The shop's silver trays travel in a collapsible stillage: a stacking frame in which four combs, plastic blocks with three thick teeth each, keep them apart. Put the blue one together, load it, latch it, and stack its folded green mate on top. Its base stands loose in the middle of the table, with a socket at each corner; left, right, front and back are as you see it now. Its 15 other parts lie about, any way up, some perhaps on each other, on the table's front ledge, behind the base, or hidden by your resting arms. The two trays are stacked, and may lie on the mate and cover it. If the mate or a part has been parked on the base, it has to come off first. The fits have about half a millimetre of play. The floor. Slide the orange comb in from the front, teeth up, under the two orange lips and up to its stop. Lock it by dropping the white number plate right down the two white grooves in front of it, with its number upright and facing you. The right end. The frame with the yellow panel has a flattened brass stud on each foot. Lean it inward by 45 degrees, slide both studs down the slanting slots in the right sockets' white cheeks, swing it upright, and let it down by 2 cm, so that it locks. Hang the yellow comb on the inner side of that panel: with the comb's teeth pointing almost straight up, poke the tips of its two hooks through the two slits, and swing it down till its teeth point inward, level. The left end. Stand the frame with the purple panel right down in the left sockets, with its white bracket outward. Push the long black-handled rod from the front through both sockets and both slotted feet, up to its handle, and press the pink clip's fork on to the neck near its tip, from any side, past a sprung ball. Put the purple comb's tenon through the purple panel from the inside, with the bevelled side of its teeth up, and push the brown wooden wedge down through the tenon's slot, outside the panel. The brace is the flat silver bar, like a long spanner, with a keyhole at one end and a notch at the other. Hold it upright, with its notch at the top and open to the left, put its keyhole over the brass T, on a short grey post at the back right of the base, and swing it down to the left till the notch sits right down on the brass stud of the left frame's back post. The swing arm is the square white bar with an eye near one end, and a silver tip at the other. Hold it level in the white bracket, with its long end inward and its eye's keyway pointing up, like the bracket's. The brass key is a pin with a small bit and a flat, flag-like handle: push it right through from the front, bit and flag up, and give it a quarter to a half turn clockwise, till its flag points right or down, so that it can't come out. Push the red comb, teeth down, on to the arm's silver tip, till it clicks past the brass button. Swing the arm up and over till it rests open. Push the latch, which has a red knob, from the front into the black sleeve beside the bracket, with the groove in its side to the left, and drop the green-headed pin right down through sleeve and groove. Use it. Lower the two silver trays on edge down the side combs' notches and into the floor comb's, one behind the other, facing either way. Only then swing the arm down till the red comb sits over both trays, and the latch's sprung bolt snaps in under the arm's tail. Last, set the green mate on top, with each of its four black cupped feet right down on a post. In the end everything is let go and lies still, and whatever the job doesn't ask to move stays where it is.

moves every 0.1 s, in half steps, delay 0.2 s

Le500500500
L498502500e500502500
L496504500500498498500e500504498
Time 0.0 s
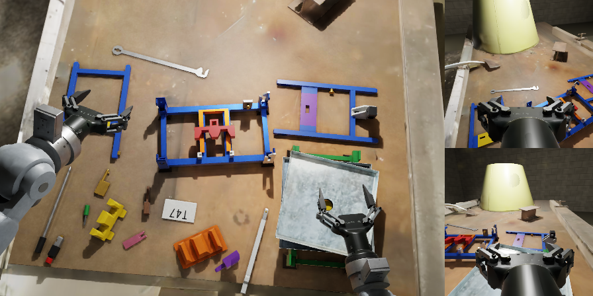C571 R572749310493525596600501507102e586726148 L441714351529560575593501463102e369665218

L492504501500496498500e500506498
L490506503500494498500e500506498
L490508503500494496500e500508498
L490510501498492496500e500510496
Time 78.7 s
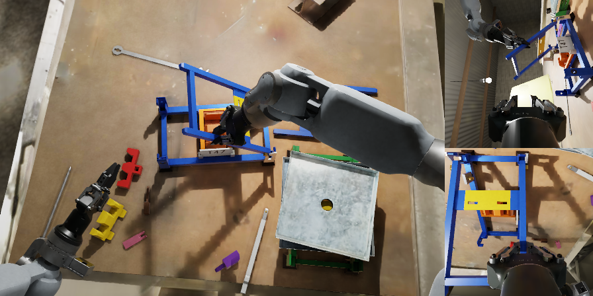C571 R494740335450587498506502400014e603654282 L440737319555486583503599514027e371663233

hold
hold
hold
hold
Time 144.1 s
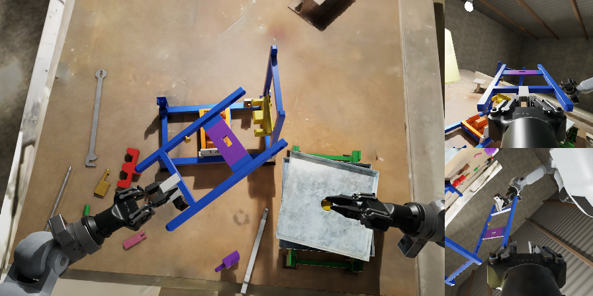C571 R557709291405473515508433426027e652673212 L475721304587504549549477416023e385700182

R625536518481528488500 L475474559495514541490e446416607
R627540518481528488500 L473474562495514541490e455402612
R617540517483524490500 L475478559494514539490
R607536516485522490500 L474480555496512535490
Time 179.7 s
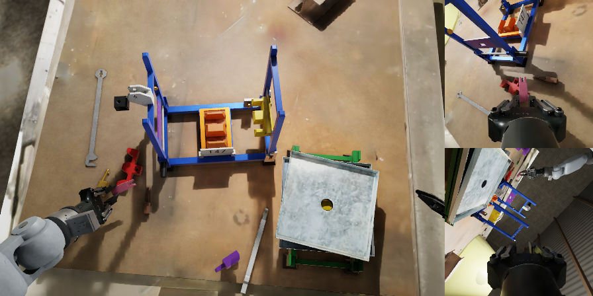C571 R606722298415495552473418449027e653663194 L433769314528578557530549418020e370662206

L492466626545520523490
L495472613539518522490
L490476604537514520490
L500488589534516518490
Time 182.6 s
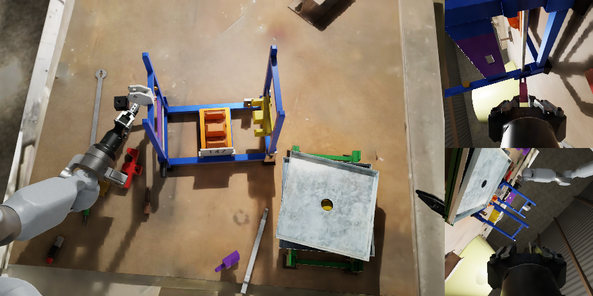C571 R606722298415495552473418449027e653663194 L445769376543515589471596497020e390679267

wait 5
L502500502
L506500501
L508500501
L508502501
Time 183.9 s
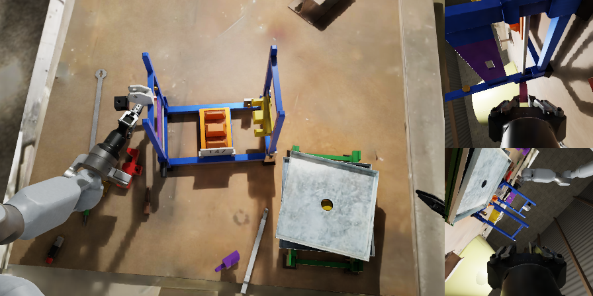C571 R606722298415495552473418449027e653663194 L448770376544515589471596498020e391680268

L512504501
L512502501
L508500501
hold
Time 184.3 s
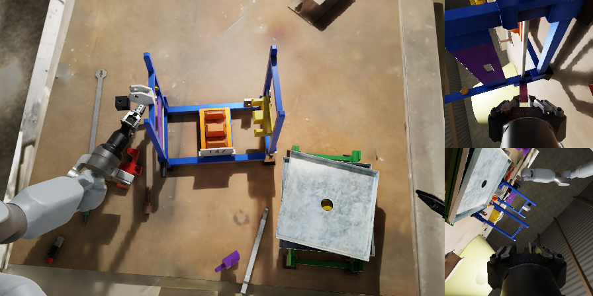C571 R606722298415495552473418449027e653663194 L450771376544516589471596497020e392680268

hold
hold
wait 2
L502500500
L504500500
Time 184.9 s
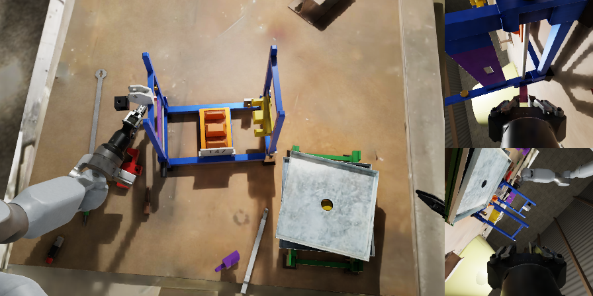C571 R606722298415495552473418449027e653663194 L450771377544515589471596497020e392681269

hold
hold
hold
hold
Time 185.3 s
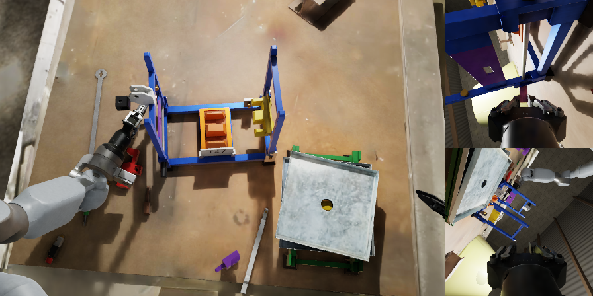C571 R606722298415495552473418449027e653663194 L450771377543515589471596497019e392681269

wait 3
L504500500500502500520
L502500500500502500520
L500500500500502500517
L492500501500500502505
L490500503
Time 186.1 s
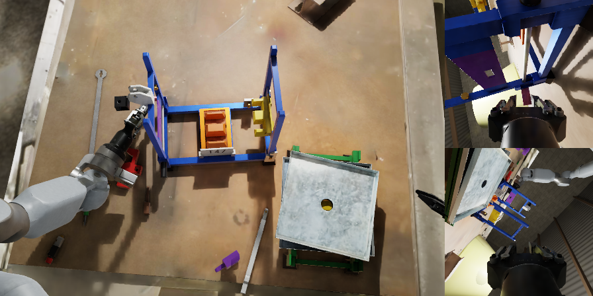C571 R606722298415495552473418449027e653663194 L452771376545515588472596498035e393681269

L490502503
L490502501
L482500488
L477498474
L467496460
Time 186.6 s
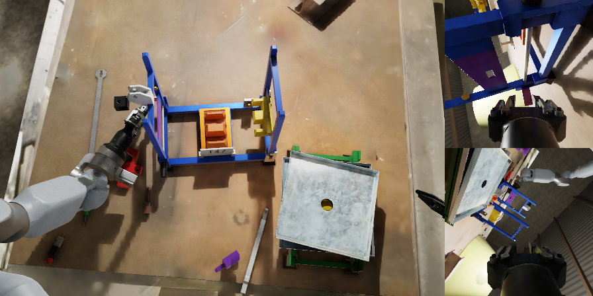C571 R606722298415495552473418449027e653663194 L452770376545515588472596498038e393681269

L466492450
L469496459
L479498472
L487498489
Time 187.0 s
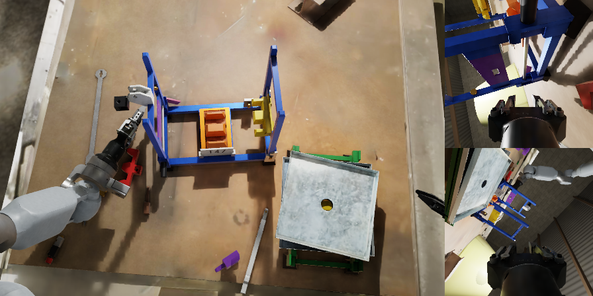C571 R606722298415495552473418449027e653663194 L447769368545515588471596498038e388678264

L488500497
L490500501
L490500499
L490502499
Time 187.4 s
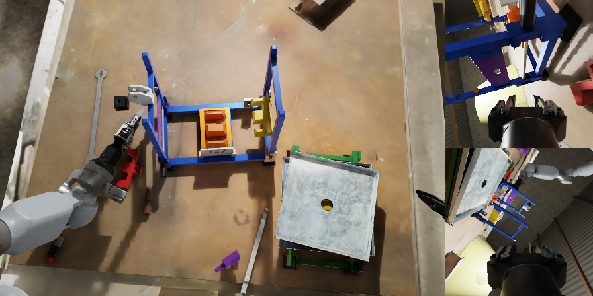C571 R606722298415495552473418449027e653663194 L446769365545515588472596498038e386677262

L488502501
L488502501
L488502501
L488502501
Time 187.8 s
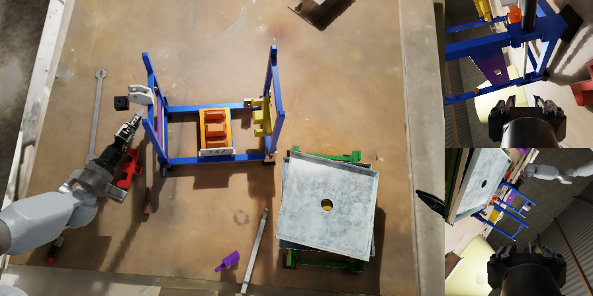C571 R606722298415495552473418449027e653663194 L447768365545515588472596498038e386677262

L488502501
L490502501
L494500501
hold
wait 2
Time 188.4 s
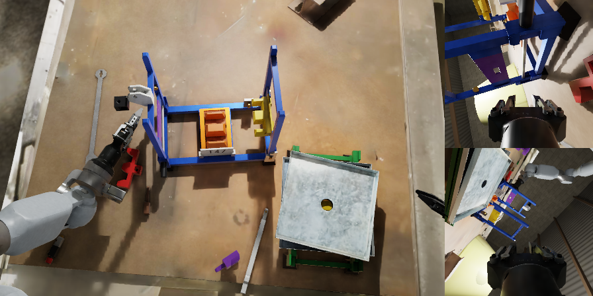C571 R606722298415495552473418449027e653663194 L445769366545515588471596498038e386677262

hold
L499500490496506500506
L498500480492512501506
L490498463486526504500
L492498449481536506500
L479496444479542512500
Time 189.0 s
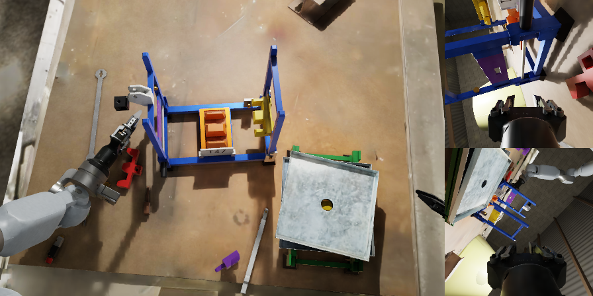C571 R606722298415495552473418449027e653663194 L445769362551520583470595496043e384674260

L489494437480550516500
L489494441486550520500
L498494444490550521500
L510492447495548523500
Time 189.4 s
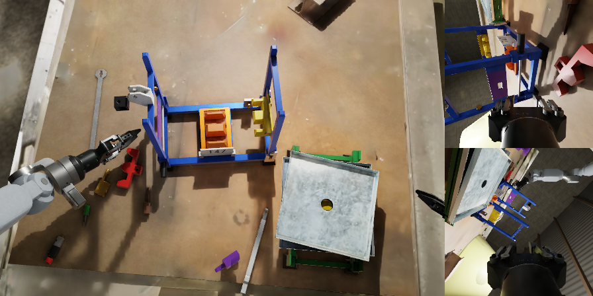C571 R606722298415495552473418449027e653663194 L444769348573537557459591494043e379665254

L519488452501546522500
L532488448503542522500
L536488447503538522500
L549482440503536522500
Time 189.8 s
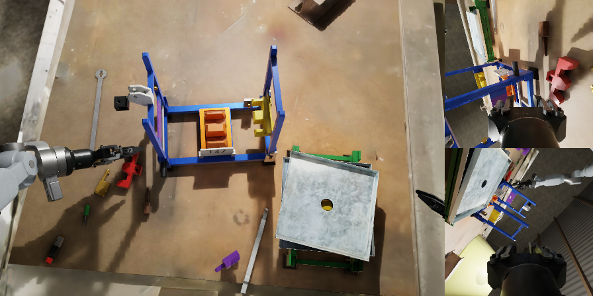C571 R606722298415495552473418449027e653663194 L447768336581552528444582509043e379660253

L553482437503534526500
L570476427505534528500
L581472420507532529500e499458488
L594470409506532532500e508450501
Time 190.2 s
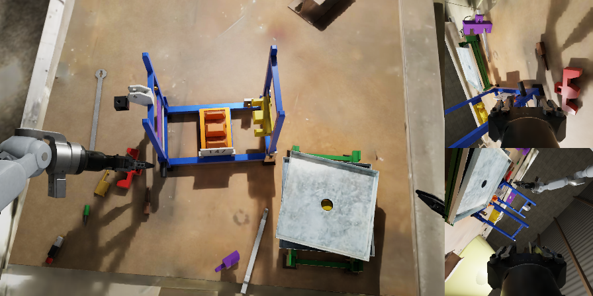C571 R606722298415495552473418449027e653663194 L453766326575566511434571525043e378655251

L601470398504534534500
L607468395504534534500
L604472393504534536500e571410576
L602474394504536536500e610388602
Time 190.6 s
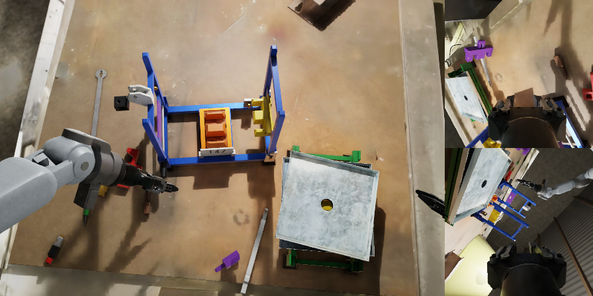C571 R606722298415495552473418449027e653663194 L471761308554584500425548545043e382644253

L594480392504536538500
L589486397504534538500
L587488401506536536500
L569496418505532530500e680434558
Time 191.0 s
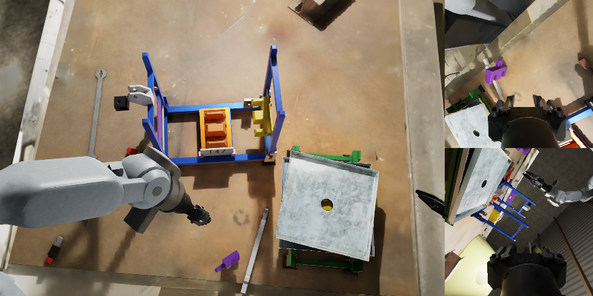C571 R606722298415495552473418449027e653663194 L491756289528596493426526563043e404625271

L555500433505528524500e657454534
L537512457510524517500
L533524468513522511500
L519524472509516509500
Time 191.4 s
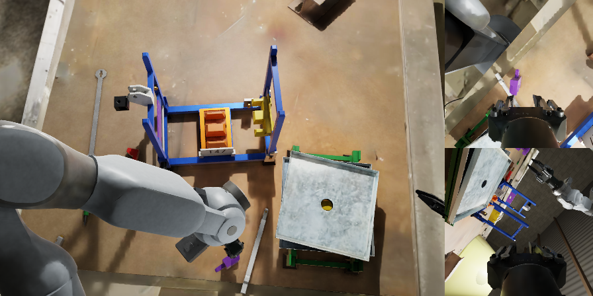C571 R606722298415495552473418449027e653663194 L503755274507600493436510576043e435613283

L514516478505512507500e527534525
L507506489502506504500e498532520
L507502491
hold
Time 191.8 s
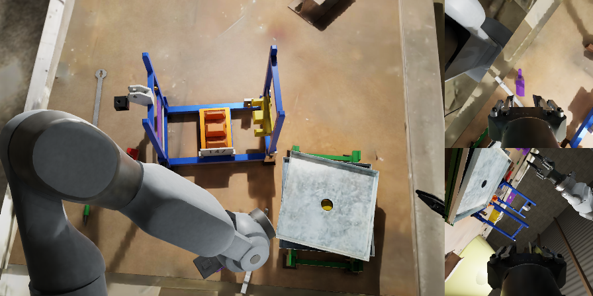C571 R606722298415495552473418449027e653663194 L508759270500600501446499584043e450616287

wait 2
L501510494
L501520492
L500530496e485550524
L500534500e477562529
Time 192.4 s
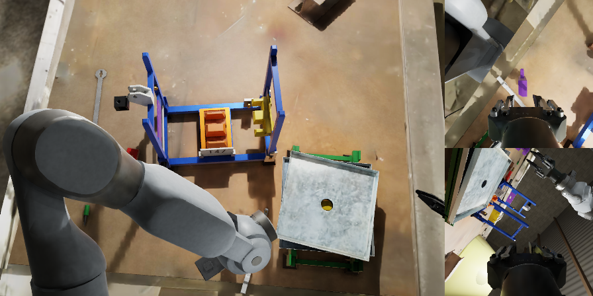C571 R606722298415495552473418449027e653663194 L509760269500600501446499584043e449619289

L502534496
L504532500
L500520500e485536512
L500518500e477542513
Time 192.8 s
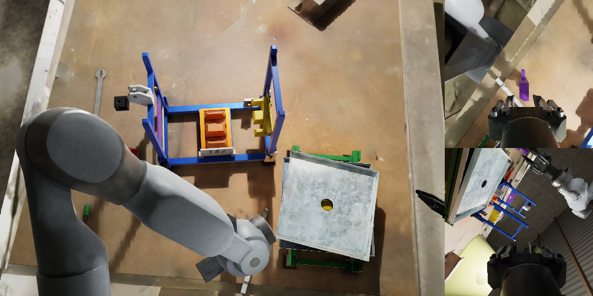C571 R606722298415495552473418449027e653663194 L509767269500600501446499584043e448629294

L502520498
L502520498
L500512502
L500510502e481528506
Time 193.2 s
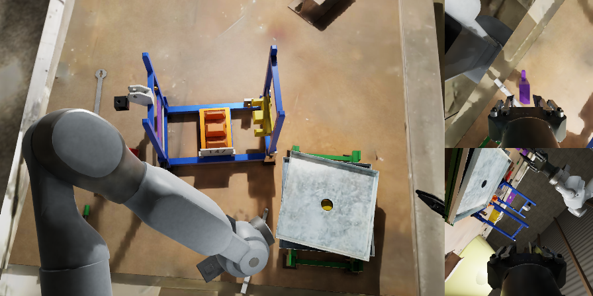C571 R606722298415495552473418449027e653663194 L509771268500600501446499584043e446636296

L500514500e479536506
L502516496
L502514500
L500512502
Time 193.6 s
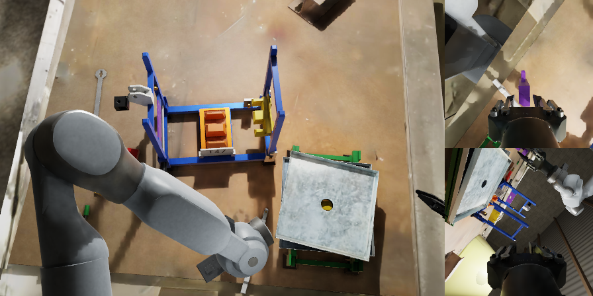C571 R606722298415495552473418449027e653663194 L509773268500600501446499584043e445641297

L500508500e488516501
Le488512501
hold
hold
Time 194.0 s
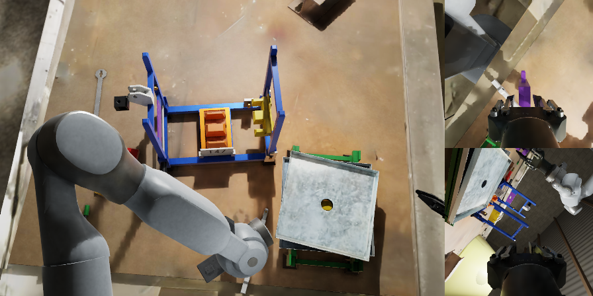C571 R606722298415495552473418449027e653663194 L509775269500600501446499584043e444643298

L500500502498500498460
L500500500498500498460
L500500500500500500468
L500500498500500500478
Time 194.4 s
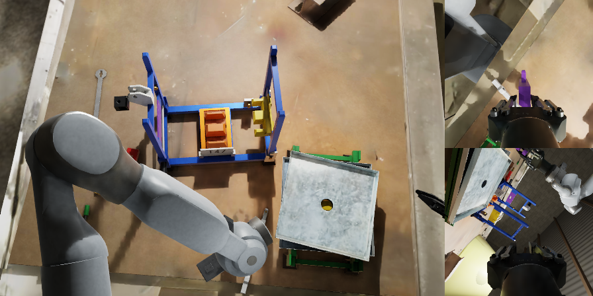C571 R606722298415495552473418449027e653663194 L509775269500600500446500584027e443644298

L500500498500500500478
L500500498500500500478
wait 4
R486500498506496497511 L500486500
R471500495509492495511 L500472500
R451498494513486492508 L502456504
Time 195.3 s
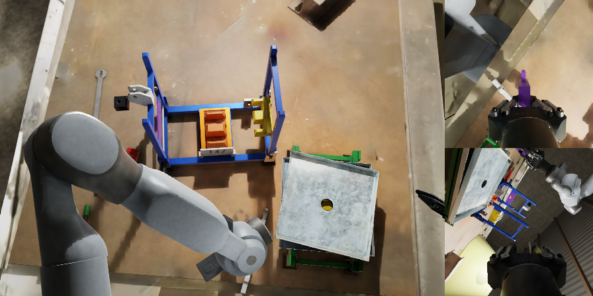C571 R606722298415495552473419448028e653663194 L509775268500600500446500584022e443643297

R443496495517484492500 L502448502
R439496495519484492500 L507452509503504488490
R437498493519484492500 L510460515503508477490
R418498491525480487500 L510454517504510467490
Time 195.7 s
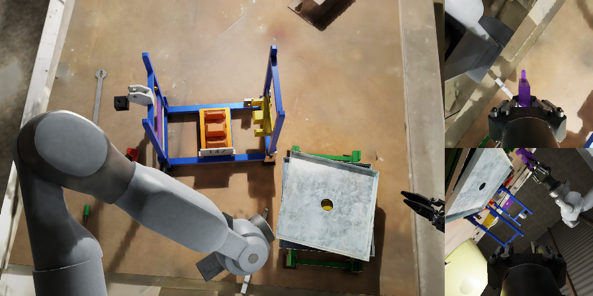C571 R596723296410496543474426438038e653664196 L509767269502600501446501584022e438638295

R402498487530476484500 L514444520506512461490
R386494485536470484500 L512438521505514457490e360494424
R377496484538468482500 L515434522507516453490e364500407
R374492486538468483500 L513432525507514453490
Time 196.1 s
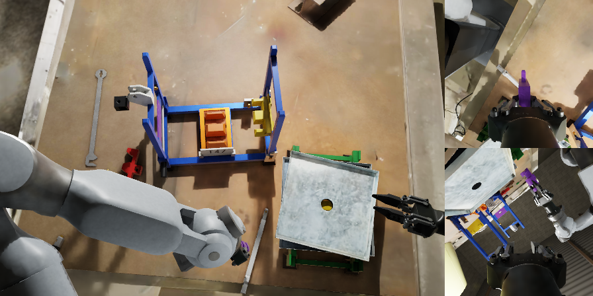C571 R579724294404499528477443421038e653667201 L513756274528596503455510589022e415638285

R375492484538468483500 L515432524505512453490
R391492484532472484500e494528537 L513442525505510459490
R410490486527476489500e494526533 L509452527504508465490
R435494491519484492500 L507460523503508471490
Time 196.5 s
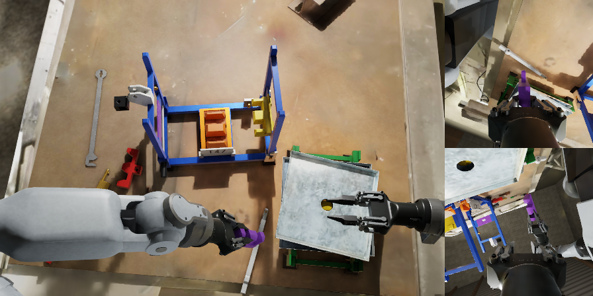C571 R555724290401509507490469405038e653670210 L517742279559580503471518594022e391641267

R451496492515488494500 L505466526503506475490
R475494497508494497500 L507466523505506475490
R490496499 L507464523505506475490
L509458523505508469490
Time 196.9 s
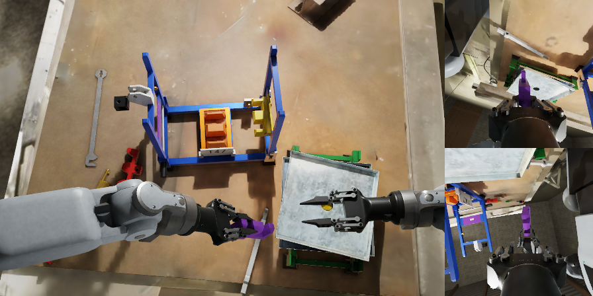C571 R542724288401515498499482402038e652673214 L519733282575566500482520596022e382647256

L509450529504510463490
L505460530503506470490
L503468530505504475490
L504476518504504481490
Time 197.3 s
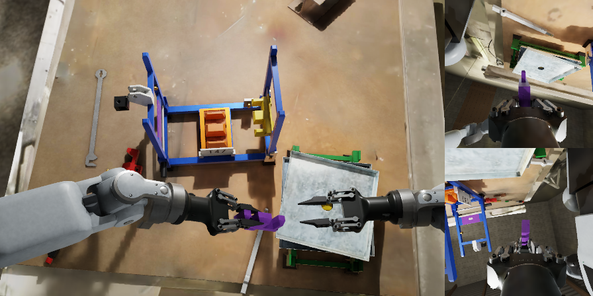C571 R542723288401515497500482402038e652673215 L522723286589546495494521598022e380650253

L500486514503502490490
L501492506
L500498504
hold
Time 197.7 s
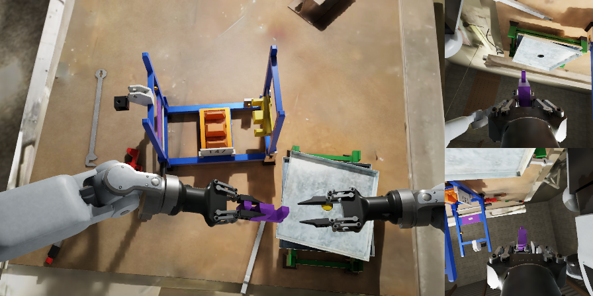C571 R542723288401515497500482402038e652673215 L523719289593536494499519598022e380652253

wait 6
R484502500
R470504499
R465504494
R467506494
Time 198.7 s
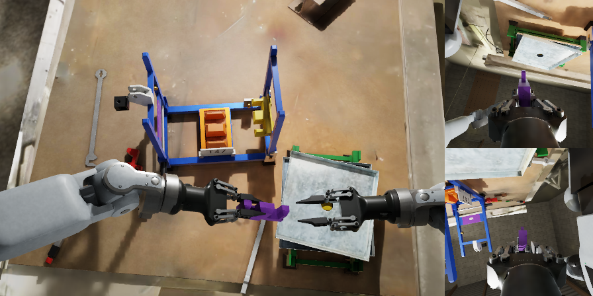C571 R540723289401515498499483402038e651674216 L523719289593535494499519598022e380652254

R471506495
R475506495
R481506494
R489506495
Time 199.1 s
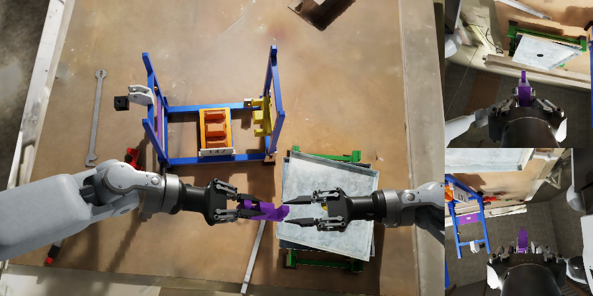C571 R533724289401515498500483401038e651675218 L523719289593535494499518598022e380652254

R491506495
R488506497
R485504496
R485504496
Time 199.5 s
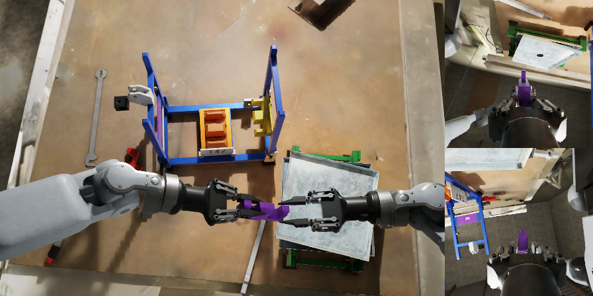C571 R531724289401515498500483402038e650676219 L523719289593535494499518598022e380652254

R489506495
R496504496
R500504496
R500504498
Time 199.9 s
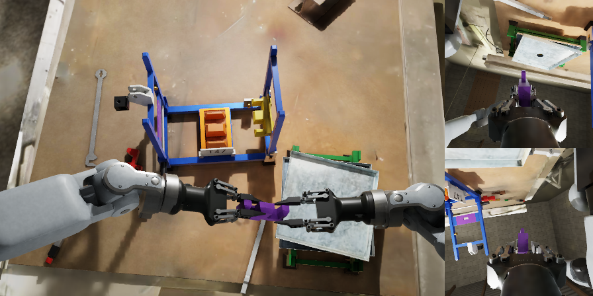C571 R528725288401515498500483402038e650677221 L523719289593535494499518598022e380652254

R500504498
R500504498
R502504498
R502504498
hold
R502502498500500500462
R502502500500500500462
R500500500500500500475
R500500500500500500479
